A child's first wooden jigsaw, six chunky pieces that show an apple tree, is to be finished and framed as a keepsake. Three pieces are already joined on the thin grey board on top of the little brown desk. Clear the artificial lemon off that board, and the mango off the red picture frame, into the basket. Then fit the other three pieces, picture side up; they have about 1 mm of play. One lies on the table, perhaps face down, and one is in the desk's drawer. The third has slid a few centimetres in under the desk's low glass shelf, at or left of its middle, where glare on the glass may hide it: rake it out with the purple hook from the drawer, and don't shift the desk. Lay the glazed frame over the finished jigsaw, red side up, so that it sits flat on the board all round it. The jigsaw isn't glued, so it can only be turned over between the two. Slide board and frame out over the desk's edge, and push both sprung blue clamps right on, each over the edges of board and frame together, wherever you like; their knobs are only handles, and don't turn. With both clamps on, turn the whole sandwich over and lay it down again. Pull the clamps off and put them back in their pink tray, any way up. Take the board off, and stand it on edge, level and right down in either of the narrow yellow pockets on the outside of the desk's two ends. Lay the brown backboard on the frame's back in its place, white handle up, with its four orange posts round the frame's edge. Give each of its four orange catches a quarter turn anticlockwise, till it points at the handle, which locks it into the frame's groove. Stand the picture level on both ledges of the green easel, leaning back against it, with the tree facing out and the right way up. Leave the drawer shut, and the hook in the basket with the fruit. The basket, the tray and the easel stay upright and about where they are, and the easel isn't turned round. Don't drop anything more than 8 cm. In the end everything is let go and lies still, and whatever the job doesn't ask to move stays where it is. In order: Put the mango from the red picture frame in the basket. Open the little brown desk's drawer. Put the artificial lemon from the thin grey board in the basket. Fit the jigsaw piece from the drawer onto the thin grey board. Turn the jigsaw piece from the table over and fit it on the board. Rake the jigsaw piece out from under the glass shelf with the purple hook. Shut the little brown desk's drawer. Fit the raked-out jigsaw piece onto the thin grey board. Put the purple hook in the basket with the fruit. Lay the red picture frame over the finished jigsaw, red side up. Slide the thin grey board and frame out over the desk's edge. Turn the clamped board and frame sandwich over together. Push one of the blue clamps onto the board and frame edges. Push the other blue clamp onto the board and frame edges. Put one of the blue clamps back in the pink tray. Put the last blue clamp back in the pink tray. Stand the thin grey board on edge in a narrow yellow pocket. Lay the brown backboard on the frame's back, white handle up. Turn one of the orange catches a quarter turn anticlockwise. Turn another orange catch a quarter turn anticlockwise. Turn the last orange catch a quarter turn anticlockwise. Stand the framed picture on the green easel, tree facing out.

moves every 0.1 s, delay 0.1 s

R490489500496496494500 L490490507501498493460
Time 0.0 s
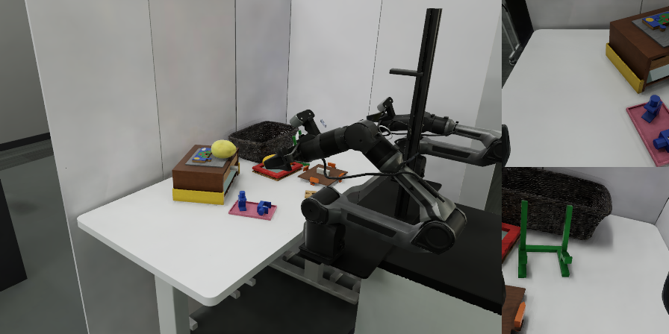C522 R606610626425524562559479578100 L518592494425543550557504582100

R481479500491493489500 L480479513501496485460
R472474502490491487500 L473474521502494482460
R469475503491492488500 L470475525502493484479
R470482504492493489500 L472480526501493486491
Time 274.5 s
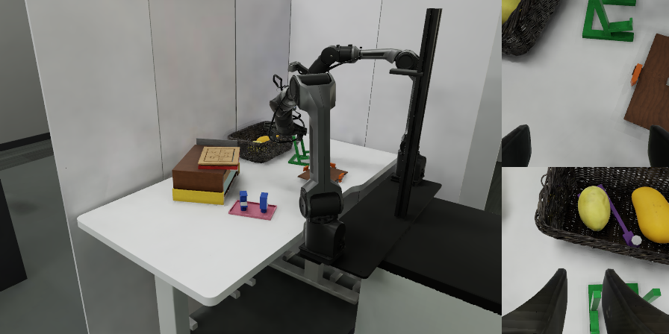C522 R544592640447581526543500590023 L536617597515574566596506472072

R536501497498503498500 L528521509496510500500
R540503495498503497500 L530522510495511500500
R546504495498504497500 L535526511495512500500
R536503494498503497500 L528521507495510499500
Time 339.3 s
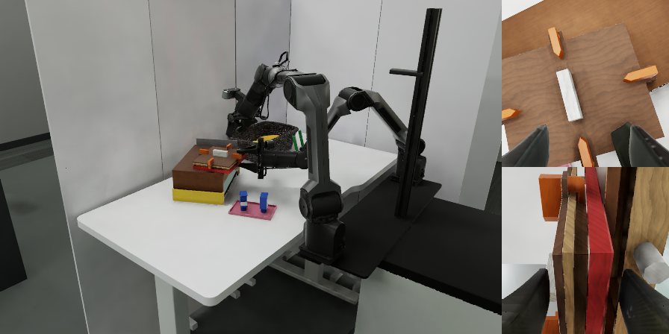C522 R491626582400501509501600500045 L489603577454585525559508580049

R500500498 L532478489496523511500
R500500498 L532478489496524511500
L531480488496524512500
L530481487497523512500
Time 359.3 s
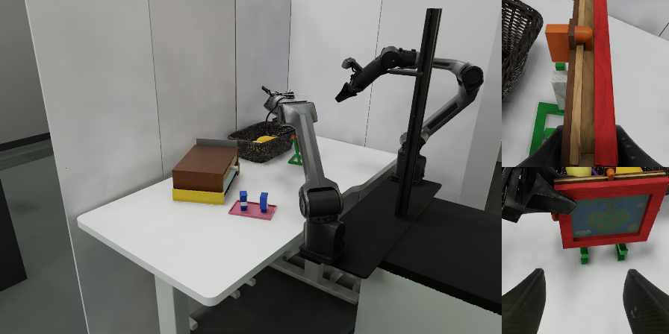C522 R583585623439571535549499587050 L550615638546555570589474463025

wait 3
R498502495502493497500 L508492496
R497503490504486494500 L517483492501501500490
R496504486507480492500 L515477482502505506490
R496503484507477492500 L510474473504509512490
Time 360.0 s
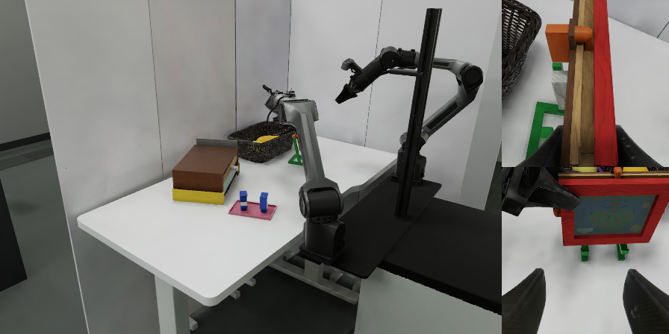C522 R582586622439573532541495591050 L551613636545555570589474463025

R496501485508476493500 L501477466504511518490
R495500484507476494500 L495483463504513521490
R495499484507476495500 L492488461503514521490
R495498485507476495500 L491492460503514521490
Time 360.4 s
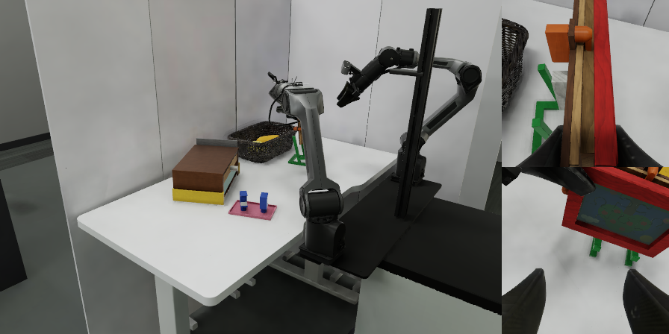C522 R581587616439576522515484598050 L552603626543558569588490453025

R495497485508476496500 L490494458502514521490
R495497484508476497500 L490495457502514521490
R495497484508476499500 L491497455502515521490
R495496484507476499500 L492498454501515521490
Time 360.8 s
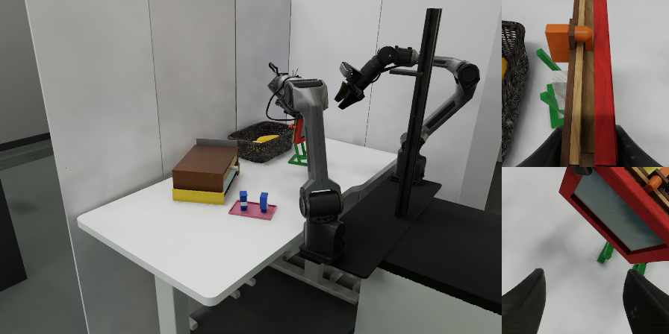C522 R580588611439578512487475596050 L549599613540564566580511441025

R495495485507477500500 L493501456500515519490
R496495487506480501500 L495503461500513517490
R496495489505483502500 L496505466499511514490
R497496493503490502500 L497506478499507509490
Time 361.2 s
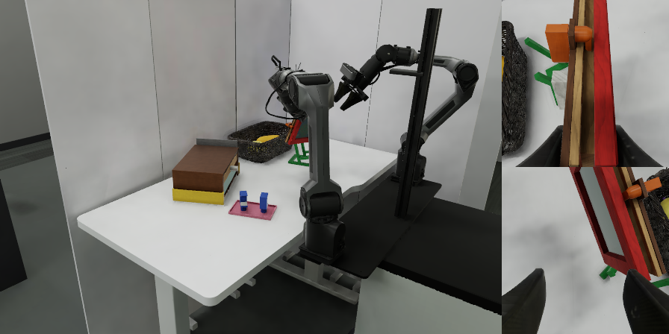C522 R578587607438578502464468588050 L547597600537569563566528431025

R497495494502492502500 L497506482498506508490
R498495495502493501500 L497507484498506507490
R497495495502492501500 L497507484498506507490
R498496495501493502500 L497507485498505506490
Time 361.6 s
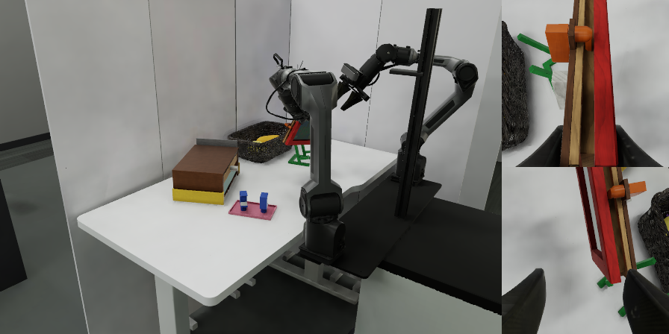C522 R578587605437578499455465583050 L546596595535571561560534427026

R498496495501494502500 L498507486497504505490
R498496496501495502500 L498507487497504505490
R498497496501496501500 L498507487497504505490
R498497496501496501500 L498507488497504505490
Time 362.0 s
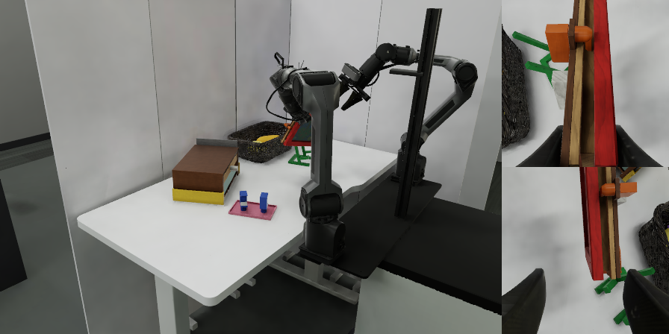C522 R577586604437577497450463579050 L545596591533572560555537425026

R498497496500496501500 L498507490498504504490
R499496497500497501500 L499508493497503502490
R499496497 L499508495497502501490
R499496498 L500507497497501501490
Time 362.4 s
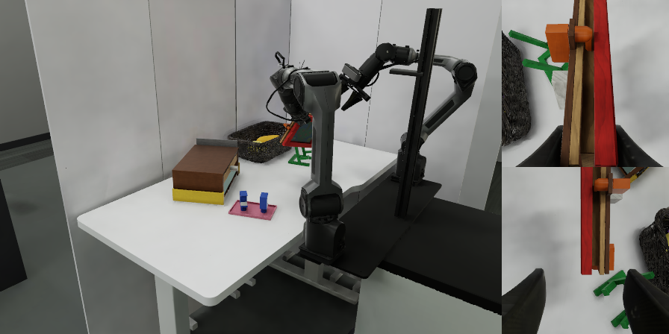C522 R577586603437578495448462577050 L545596589533573560552539424026

R499497498 L500507497
R499498499 L500507497
L500506497
L500505498
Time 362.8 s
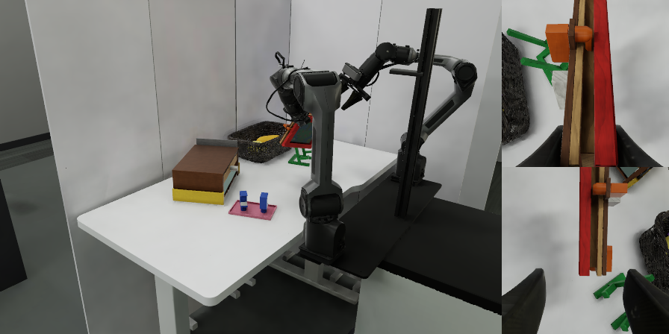C522 R577586603437577494447462576050 L545597588532574559552538423026

L500503499
L500502500
L500502501
hold
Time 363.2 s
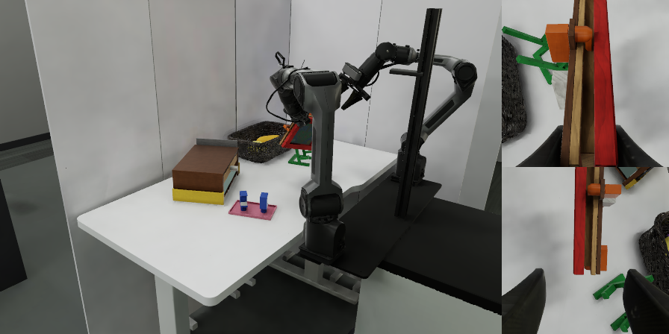C522 R577585603436577494448462576050 L545597588532575558551538423026

hold
hold
hold
hold
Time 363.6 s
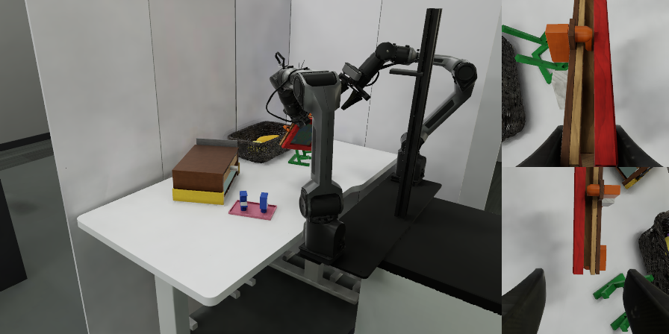C522 R577585603436577494448462576050 L545598588532575558551537423026

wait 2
R489510499
R478520497500501499500
R479520498
R478522499
R479523500500502499500
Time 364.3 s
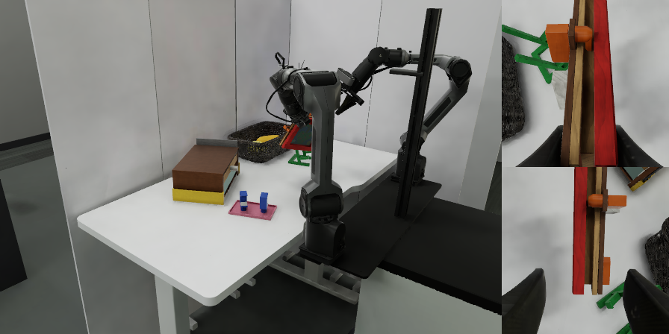C522 R571591602438578493447464577050 L545598588532575558551537423026

R481520499
R484518499
R487516499
R489514499
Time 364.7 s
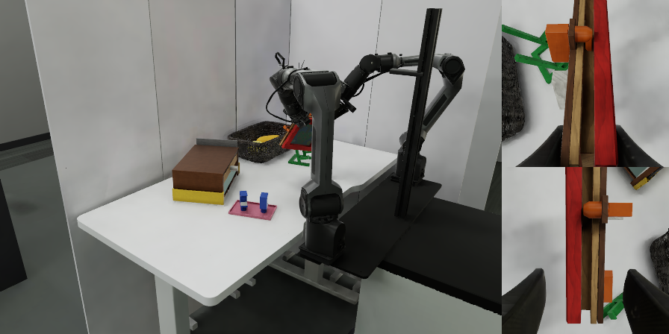C522 R566597602439579493447466578050 L545598588532575558551537423026

R492510500
R494508500
R494508500
R494509499
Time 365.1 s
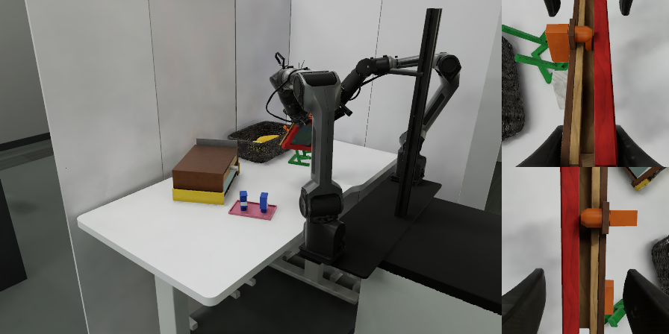C522 R563600602439579494448466578050 L545598588532575558551537423026

R494509499
R494509499
R496507500
R497505500
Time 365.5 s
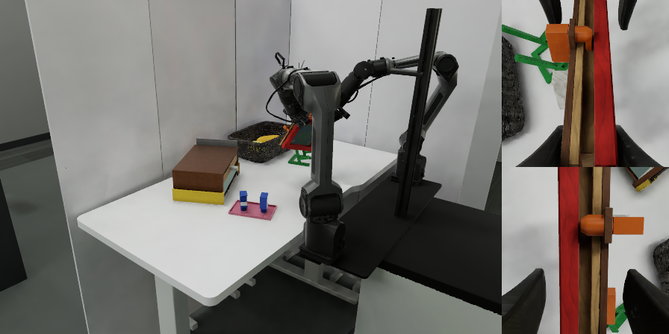C522 R562602602439579494447466578050 L545598588532575558551537423026

R499504500
R500503500
R500503499
R500502499
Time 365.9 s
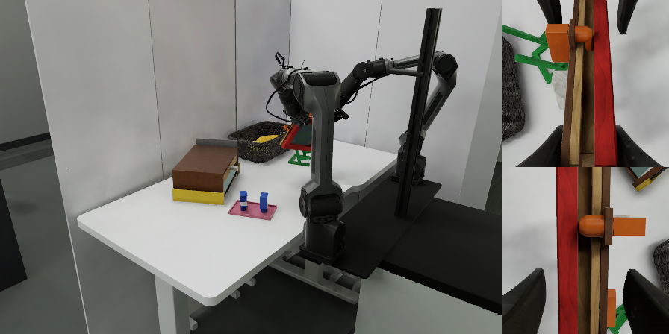C522 R561603602439579494448465578050 L545598588532575558551537423026

hold
hold
hold
hold
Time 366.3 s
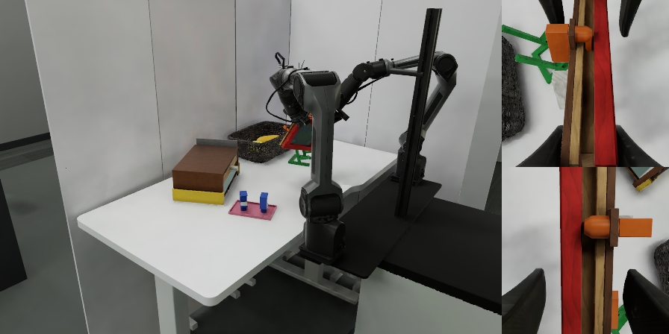C522 R561603601439579494448465578050 L545598588532575558551537423026

hold
hold
R500500500500500500460
R500500500500500500460
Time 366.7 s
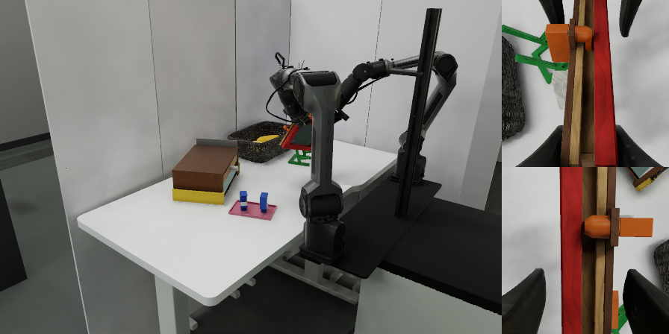C522 R561603601439579494448465578043 L545598588532575558551537423026

R500500500500500501464
R500500500500500500475
R500500500500500500475
R500499500500500500475
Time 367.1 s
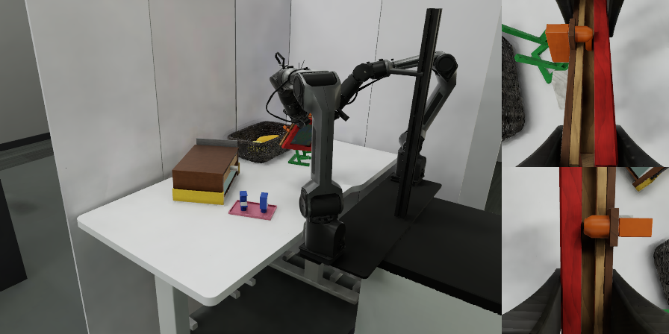C522 R561603601439579495448465578026 L545598588532575557551537423026

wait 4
L500500500500500500525
L500500500500500500525
L500500499500500500521
R498496501 L501505496
R497495501 L501507496
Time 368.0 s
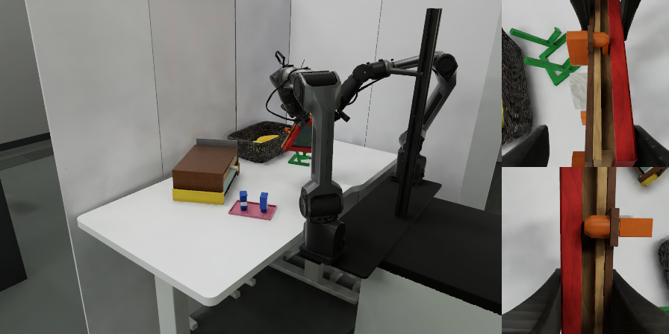C522 R562604601440580494447466578025 L544596589532574560552539424049

R497496501 L501507496
R497496500 L501507496
R497496500 L496496487
R497496500 L491484478
R497496501 L491482479498502500500
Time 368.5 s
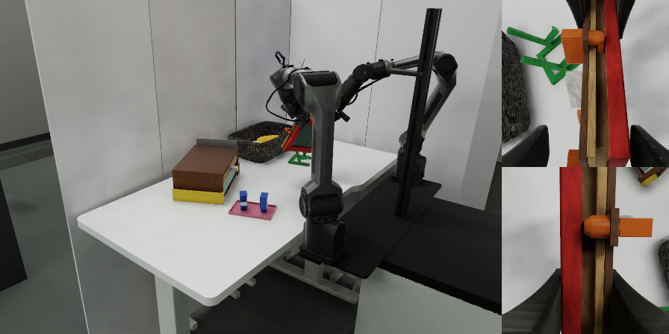C522 R562604601440580494447466578025 L544596587532574559552539424049

R497496501 L491478478498501500500
R498497501 L490474477498501499500
R499498500 L493472479499495493500
L496474482498490487500
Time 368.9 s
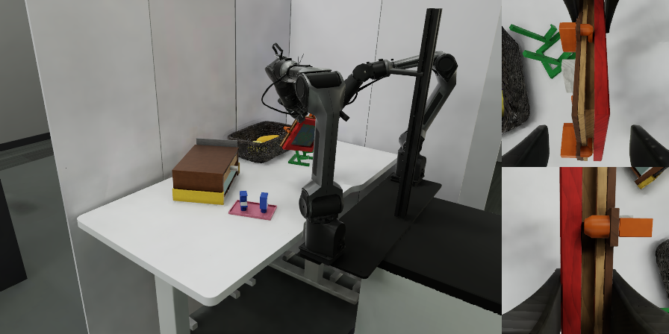C522 R561604601439579495447465578025 L541588580533575558553536423049

L499480491499485483500
L498485499500483482500
L499490500499483482500
L499493500498483481500
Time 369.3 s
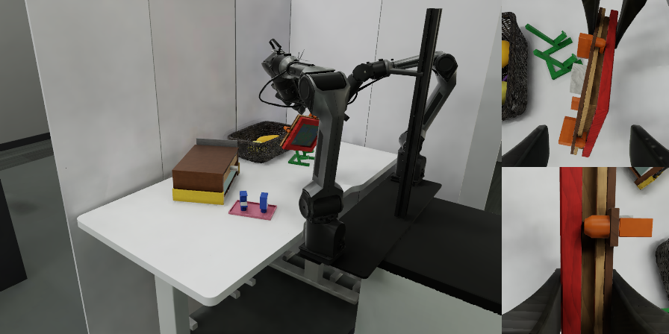C522 R561604601439579494447465578025 L540581577536569563569526432049

R500497498494505502490 L499494499497484480500
R500494497487511503490 L500494499497484480500
R500492495482515504490 L500494499497484480500
R502492495479517503490 L500494498496484480500
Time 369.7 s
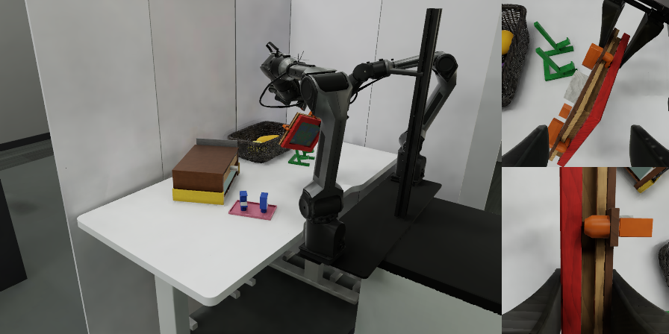C522 R561602600437578492452470582025 L541580577538564567583507445049

R502493495479518503490 L499493498496484480500
R502493496479517503490 L498493498496485480500
R502492496478517503490 L498494498497485480500
R502492496478517503490 L498494498497485480500
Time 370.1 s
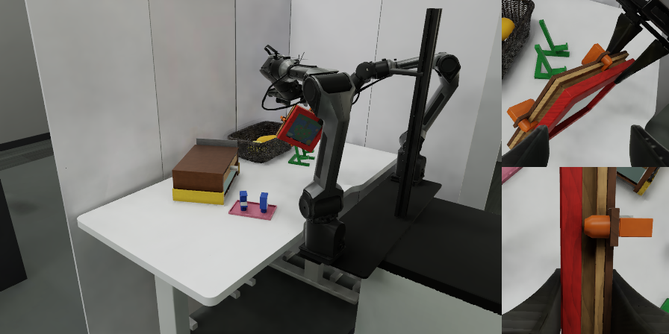C522 R560600598433573487469487594026 L541578576540559570591485461049

R502491496478517502490 L498494499497485480500
R502491497478517502490 L497493499496485480500
R502491498478516502490 L497493499496486480500
R502491498478516502490 L497494498496486480500
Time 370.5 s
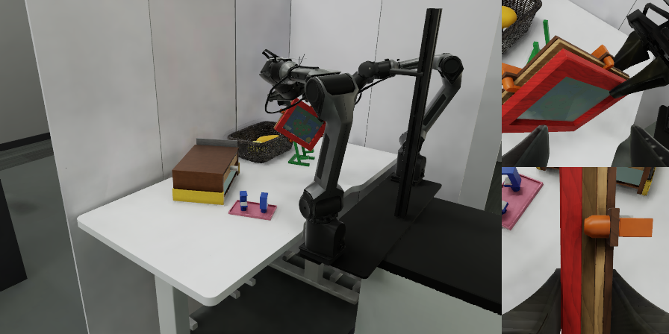C522 R560597597429568484484506599026 L541576575541554574591466475049

R502491498478515502490 L497494498496486479500
R502491498478515502490 L497494498497486479500
R502490499478515502490 L496493498497486479500
R502490499477515502490 L496493498497487479500
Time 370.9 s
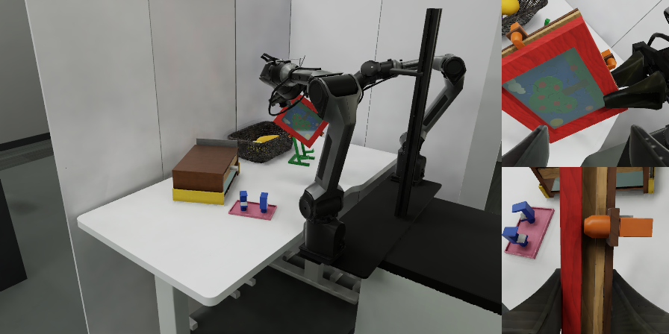C522 R560593596423561481502532595026 L541574574541548578582443492049

R503490500477515502490 L496494498496487479500
R503490500477514502490 L496494498496487479500
R503490500477514502490 L495494498496487479500
R503490501477513502490 L495494498497488479500
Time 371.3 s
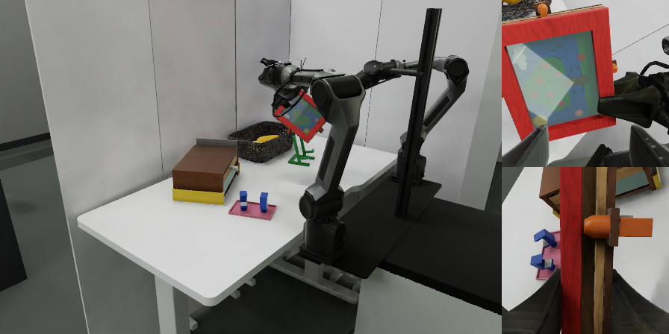C522 R559589595419554480516554583026 L540572574540542581566425507049

R503490501477513502490 L495494498497488479500
R503490501477513502490 L495495497497488479500
R503490501477513502490 L494495497497488479500
R503490501477512502490 L494495497497488479500
